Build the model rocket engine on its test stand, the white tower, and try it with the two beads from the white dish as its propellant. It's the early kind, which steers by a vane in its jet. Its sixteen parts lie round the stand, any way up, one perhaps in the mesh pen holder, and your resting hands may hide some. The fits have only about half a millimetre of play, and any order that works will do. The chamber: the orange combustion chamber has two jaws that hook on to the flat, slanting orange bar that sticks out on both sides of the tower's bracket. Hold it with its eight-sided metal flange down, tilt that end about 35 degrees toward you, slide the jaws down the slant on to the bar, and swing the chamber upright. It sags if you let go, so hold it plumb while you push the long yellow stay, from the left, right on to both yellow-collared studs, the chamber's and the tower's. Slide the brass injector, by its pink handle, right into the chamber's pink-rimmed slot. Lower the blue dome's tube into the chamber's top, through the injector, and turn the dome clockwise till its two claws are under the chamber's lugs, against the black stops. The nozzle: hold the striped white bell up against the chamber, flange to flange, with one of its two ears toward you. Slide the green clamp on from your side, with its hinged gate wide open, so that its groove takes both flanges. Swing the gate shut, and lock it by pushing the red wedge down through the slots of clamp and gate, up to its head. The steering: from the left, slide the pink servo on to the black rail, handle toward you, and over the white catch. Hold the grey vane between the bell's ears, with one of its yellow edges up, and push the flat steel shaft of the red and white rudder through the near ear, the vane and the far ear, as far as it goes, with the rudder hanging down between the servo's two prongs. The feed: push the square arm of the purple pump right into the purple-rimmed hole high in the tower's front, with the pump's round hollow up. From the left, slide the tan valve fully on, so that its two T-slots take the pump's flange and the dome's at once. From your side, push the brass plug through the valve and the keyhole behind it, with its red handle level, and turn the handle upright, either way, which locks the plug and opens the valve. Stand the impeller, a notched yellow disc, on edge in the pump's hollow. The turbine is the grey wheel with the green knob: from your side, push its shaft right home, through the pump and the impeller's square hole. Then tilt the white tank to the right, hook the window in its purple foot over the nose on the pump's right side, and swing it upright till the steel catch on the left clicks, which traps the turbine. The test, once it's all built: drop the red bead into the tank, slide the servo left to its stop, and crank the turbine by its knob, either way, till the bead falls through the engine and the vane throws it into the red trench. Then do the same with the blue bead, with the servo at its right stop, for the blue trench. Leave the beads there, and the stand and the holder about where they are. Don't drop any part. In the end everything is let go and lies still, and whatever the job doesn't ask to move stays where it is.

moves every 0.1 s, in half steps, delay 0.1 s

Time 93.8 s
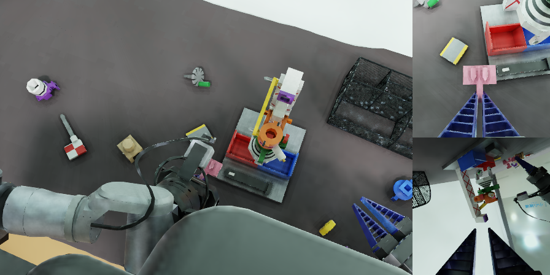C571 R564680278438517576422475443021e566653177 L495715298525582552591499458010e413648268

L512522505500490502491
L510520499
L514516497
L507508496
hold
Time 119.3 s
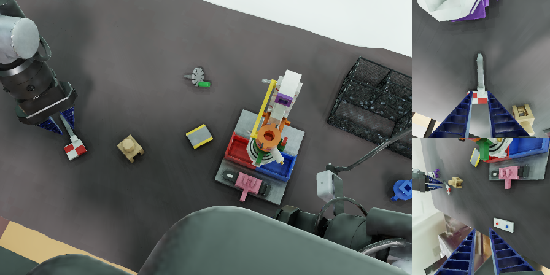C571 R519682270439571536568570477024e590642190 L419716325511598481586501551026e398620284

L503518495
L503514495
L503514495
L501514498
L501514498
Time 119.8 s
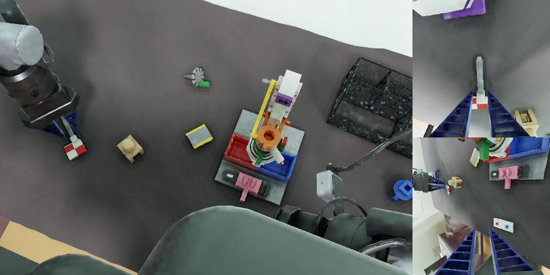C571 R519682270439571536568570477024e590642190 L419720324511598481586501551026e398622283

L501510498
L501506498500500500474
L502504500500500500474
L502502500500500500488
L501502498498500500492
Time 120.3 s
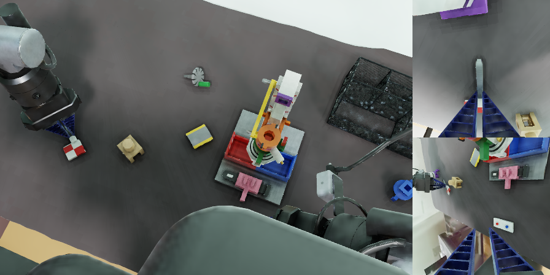C571 R519682270439571536568570477024e590642190 L419721324511598481586501551010e399623283

L501502498500500500492
L501502498500500500492
hold
hold
hold
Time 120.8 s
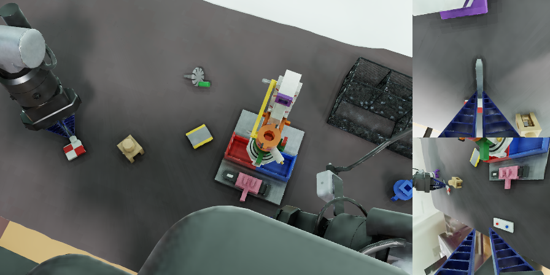C571 R519682270439571536568570477024e590642190 L419721324510598481586501551010e399623283

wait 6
L502486500
L502472500
L500452500501502498492
L502440500500502494492
L533438477499508482492
L563438457500514469492
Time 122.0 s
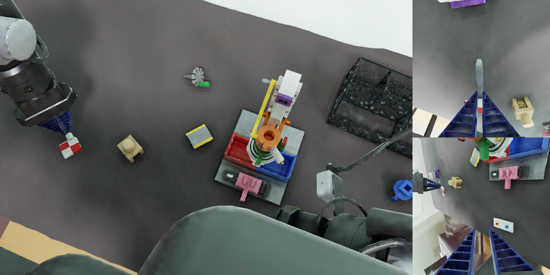C571 R519682270439571536568570477024e590642190 L421711322514597480586498550010e394618281

L587450445502518467492
L600458446502516468492
L613466442501516471492e489520474
L612470445502514475492e499530480
L618472445499516473492
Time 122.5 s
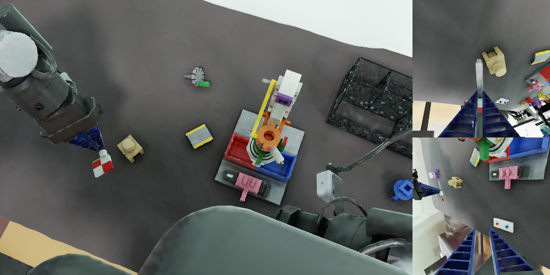C571 R519682270439571536568570477024e590642190 L446701307538590476588473538010e388617275

L617476448500516475492
L620478451502514475492
L617480450502514477492
L620484453500514477492
L622484452500514475492e554564501
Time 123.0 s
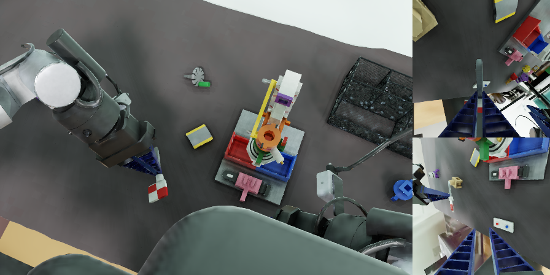C571 R519682270439571536568570477024e590642190 L477696293553579470584454527010e394627274

L615486458500514477492e560562499
L610486464501514479492
L591492475500512484492
L574496481498510486492
L554502494498508486492
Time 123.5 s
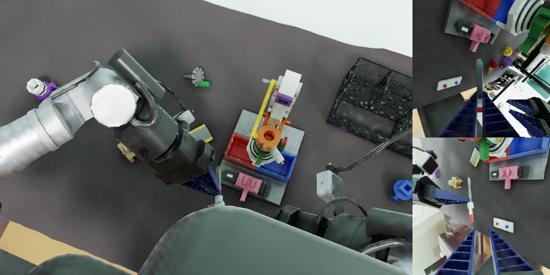C571 R519682270439571536568570477024e590642190 L505693283563568463577439518010e408640275

L544502501498508486492
L522502505500502494492
L507500504
hold
hold
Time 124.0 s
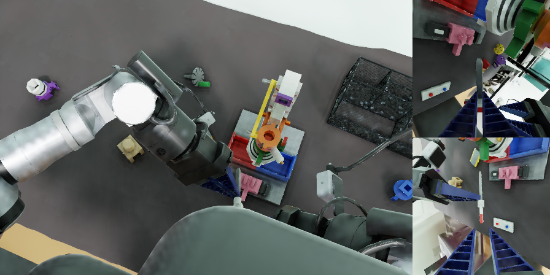C571 R519682270439571536568570477024e589642190 L513694283566563460573434516010e414643276

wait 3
R487516505498500500500
R476528510496502501500
R472524511
R480516509496500501500
R484514508
R485512508
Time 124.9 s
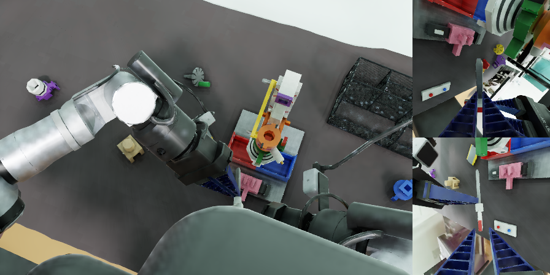C571 R514689272440572534568569474024e586645193 L513694283566564460573434515010e414643276

R487510507
R489506507
R489506507
R489506505
R489506505
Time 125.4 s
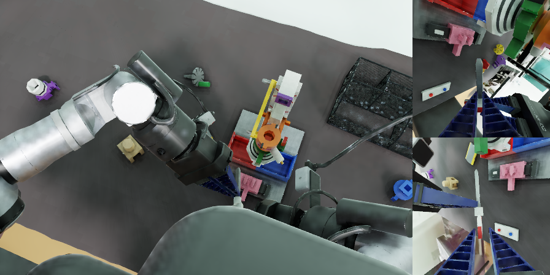C571 R512691273440572534568569474024e584647195 L513694283566564460573434515010e414643276

R491506504
R493502504502500501476
R497498503502500500476
R498498500500500500490
R500502498498500500494
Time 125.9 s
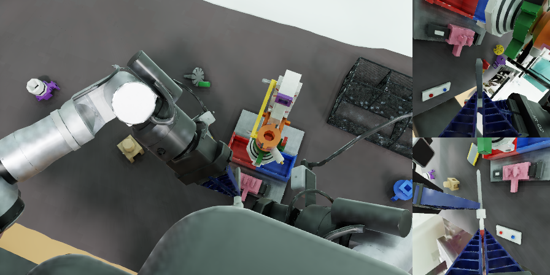C571 R511692274440572535567569475006e583647195 L513694283566564460573434515010e414643276

R500502498498500500494
R500502500500500500494
R517506496501502489494 L500498500498500500514
R535510491501506479494 L500498500498500500512
R548512486502506475494 L498500499500500500508
R544506485505504478494
R536506487503504479494 L489492505
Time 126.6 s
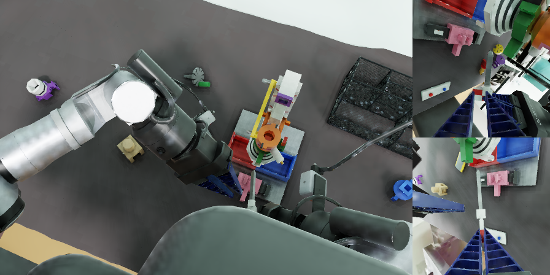C571 R519694272452579538576559473006e585646193 L513693283566563460573434515020e414643276

R526506489501504481494 L482484511
R509500496500502492494 L479482505504508501500
L481484497508516500500
L488488485518530499500
L489494474527540501500
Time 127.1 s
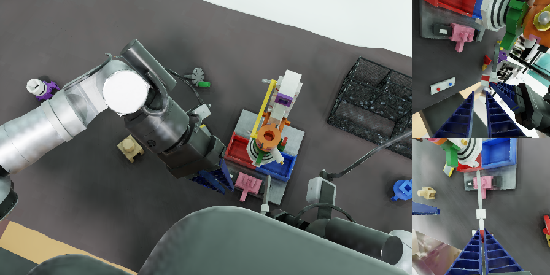C571 R523695271462583540581551471006e585645192 L508690284562566458574433505020e413640279

L490496469532550502500
L489500472532558502500
L489504480531560500500
L488508485531558500500
L484512496531558500500e539490523
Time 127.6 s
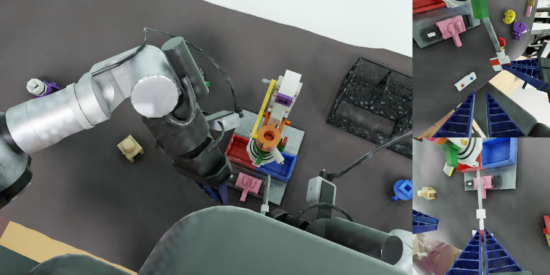C571 R523695271462583540581551471006e586645192 L505690278539579454564440451020e420636287

L484514502529560499500
L484518510527558499540
L482524517529558501540
L482526525530560503532
L483526531528560503513e532468527
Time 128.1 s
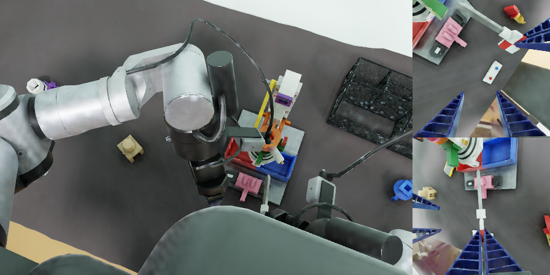C571 R523695271462583540581551471006e585645192 L500695282516591463523460411058e429632293

L483530539528558503500e530466528
L479532549528558505500
L480532552529558507500
L486532557529558509500
L487532561528558512500
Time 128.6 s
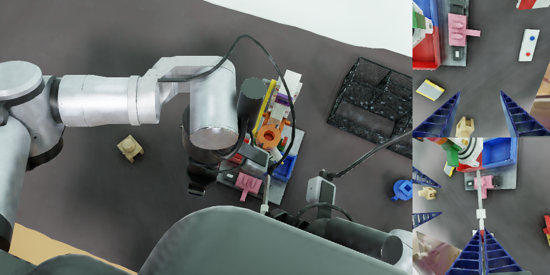C571 R523695271461583540581551471006e585645192 L495702294497599486470485406066e437625298

L488530565528556513500
L492526566529554515500e532480511
L496524565529554517500e533480508
L496516559527546516500
L497512546520536515500
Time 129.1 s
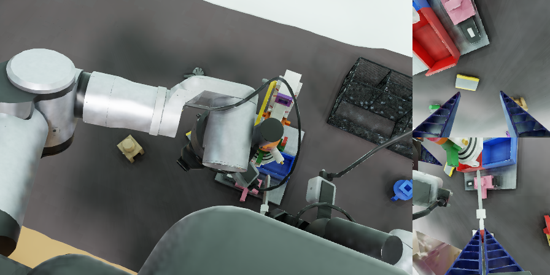C571 R523695271461583540581551471006e585645192 L493709314484597520425501434066e445622300

L501508537516528514500
L503504528513522511500
L502502522511518510500
L501504518508516508500
L499512513505508505500
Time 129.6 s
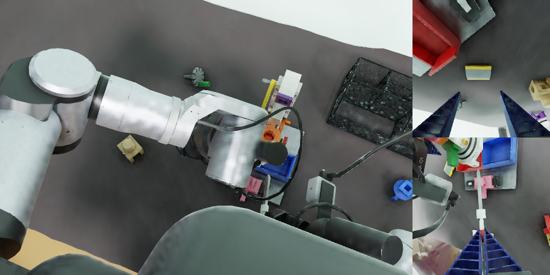C571 R523695271461583540581551471006e585645192 L493710322480591535413500451067e450621300

L498518509
L497514503e506496500
L498506499e505492503
hold
hold
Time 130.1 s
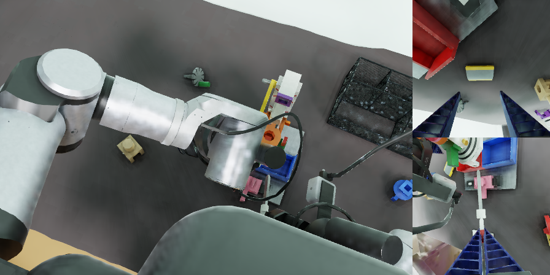C571 R523695271461583540581551471006e585645192 L493712323480591536413500451067e451621300

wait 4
L497516505
L494528510
L490526511
L492522508
L494520508
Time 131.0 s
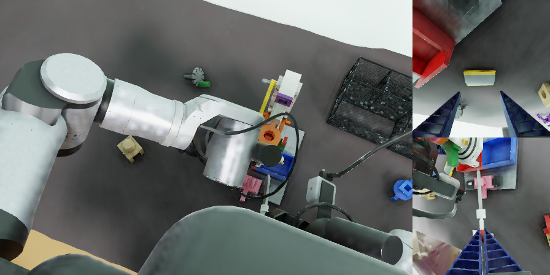C571 R523695271461583540581551471006e585645192 L492717325480591536413500451067e451622299

L495516505
L497512505
L497512505
L497512505e509494502
L497512503e509494502
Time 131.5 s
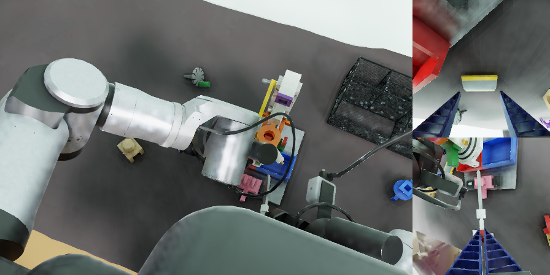C571 R523695271461583540581551471006e585645192 L491720326480591536413500451067e451624298

L498508507
L497504503500500502472
L498502500500502502472
L500502500500502500484
L500500500500500500491
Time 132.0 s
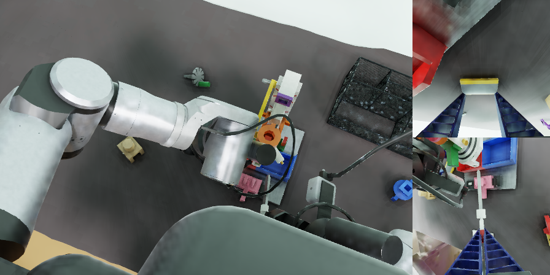C571 R523695271461583540581551471006e585646193 L491722327479591536413500451049e452623298

L500500500500500500491
L498500500500500500490
R500508508495498487494 L498486500
R498514517489498474494 L500470500
R484528525493500463494 L500456500501500496490
R475544525496504453494 L500448498500498492490
R466546513503504456494 L492458494497490472490
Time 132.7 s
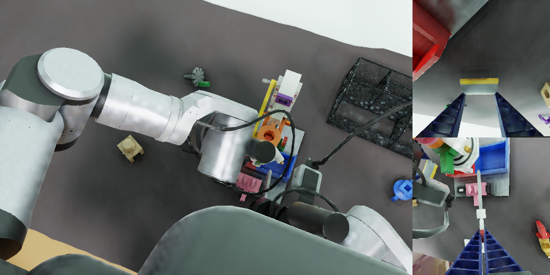C571 R523700275482592536589530467006e579649206 L491715326481591536413501451049e447619300

R468544506511506460494 L491468488498484453490
R475536498511506468494e451510535 L480474478496482443490
R478524495511504477494e464504528 L488474470492484438490
R488514501511504479494 L487474472491482438490
R487510497510504483494 L493474471490484436490
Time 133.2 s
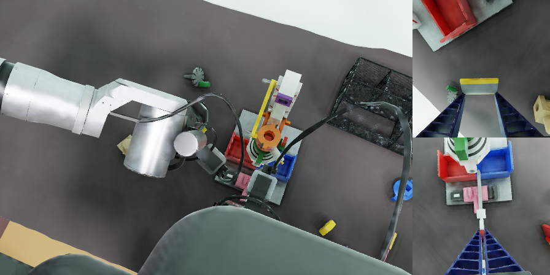C571 R516707278513588545592506462006e564654218 L488707323520592533432538437049e418613299

R488510503506502490494 L495476472488486437490
R489516505 L499480471484486438490
R495510505 L506484474480490439490
L511488477476494440490
L523496484468498446490
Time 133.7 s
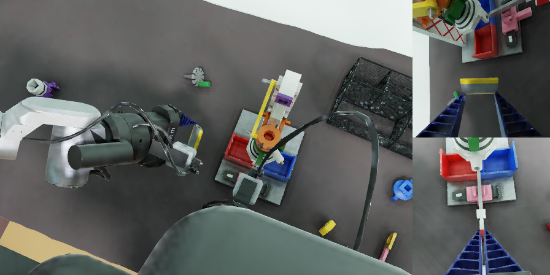C571 R514710278519586548592502460006e559655220 L491700316568569525470557424049e395611286

L537504484461504452490
Re509494510 L556516494453514477490
Re509494512 L568532501446522499490
R504500501 L568528516456524515490
R506502499 L549532521472522528490
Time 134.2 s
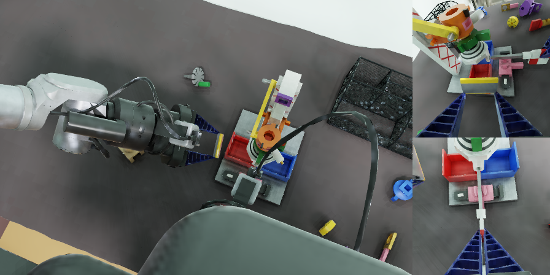C571 R513710279518586548592502461006e559654222 L505703311584553492475524406049e409613295

R504502499 L533528516480516526490e602492534
R504502499 L527522516485512522490e578508515
L520522514489506515490
L521518509494506510490
L511522503498504507490
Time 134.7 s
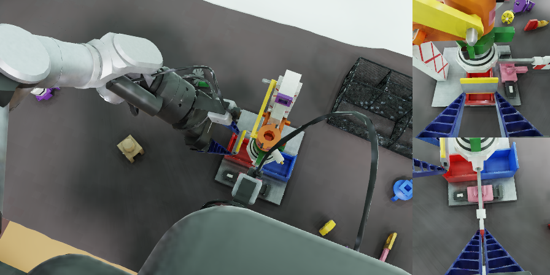C571 R514710279519586548592502461006e559654222 L514710313571564471462501407049e433612303

Re511494510 L511520501
Re509494510 L504512499e494522493
L500504498e488514495
L503496503
hold
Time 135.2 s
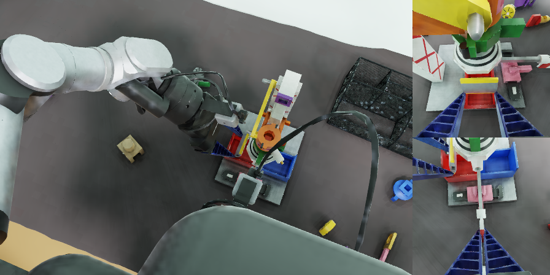C571 R514710279519586548592502461006e560653223 L516713313569566470461499408049e436616302

hold
L508500498498494490490
L516502496493490481490
L513506495491490480490
L517504496493490479490
L520502497493490479490
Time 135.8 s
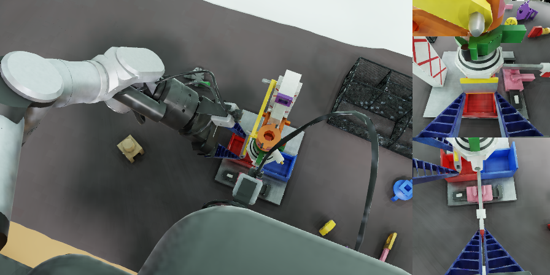C571 R514710278519586548592502461006e560653223 L519713312579555472466500406049e435622299

L519502495493490479490
L517502496495494489490
L515504494
L511498493
L502500493
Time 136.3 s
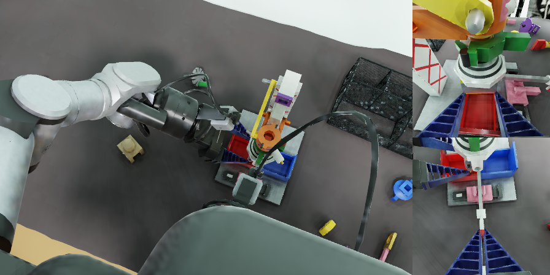C571 R514710278519586548592502461006e560653223 L524713310585545473471499404049e437630295

L503498495500510500490
L505500497500520500490
L509502502502514501490
L507502504
L508500500500504500490
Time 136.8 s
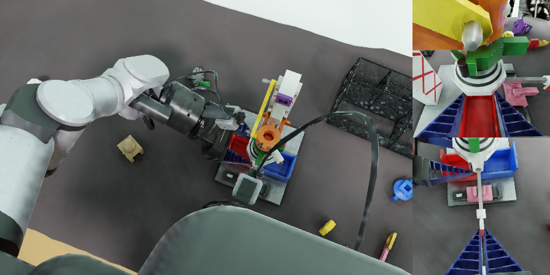C571 R514710278519586548592502461006e560653223 L525713309583545466462499407049e443632294

L512500497e516510492
L510502499
L504498501
L502500500
hold
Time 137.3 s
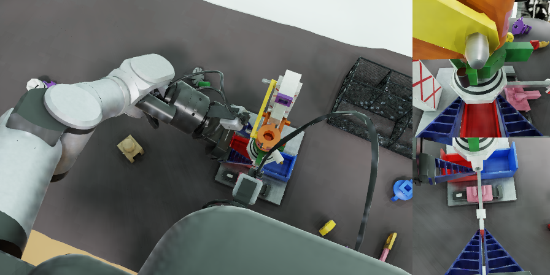C571 R514710278519586548592502461006e560653223 L527713309582545464461499408049e446633293

hold
hold
hold
R501500504 L501500498
R502500508501498498494 L503500497
R505500513
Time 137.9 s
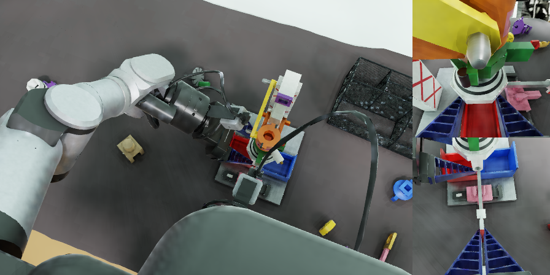C571 R514710279519586548592502461006e560653223 L527713309582545464461499408049e446633293

R503498514
R505498511
R505498511
R504500509e508492515
R504500509e508490516
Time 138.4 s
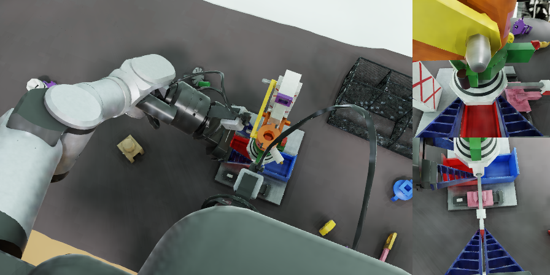C571 R515710281519585548592502461006e561652225 L527713309582545465461499408049e446633293

R504500509
R501500504
hold
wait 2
R504500509
R506500517
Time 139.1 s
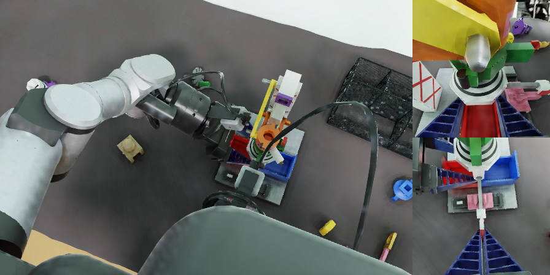C571 R516710283519585549592501462006e562651227 L527713309582545465461499408049e446633293

R509500520
R509500518
R507500511
R504500509e510488516
R505500511498500500494e511486520
